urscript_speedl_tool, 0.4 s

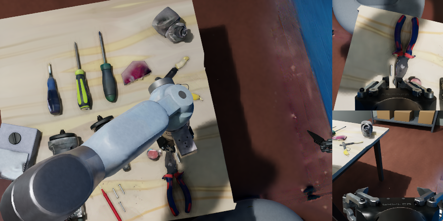R 416 1148 268, -51 60 62, 79 4 61, 103. L 29 1182 189, 6 99 -15, -92 0 -38, 14. Camera 1242, 0 97 25, 100 0 0

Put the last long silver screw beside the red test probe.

speedl(in_tool([0.000, 0.000, 0.000, 0.00, 0.00, 0.00]), a=5) # right
rq_move(0) # right
speedl(in_tool([0.012, 0.000, 0.100, 0.00, 0.01, 0.02]), a=5) # left
rq_move(222) # left
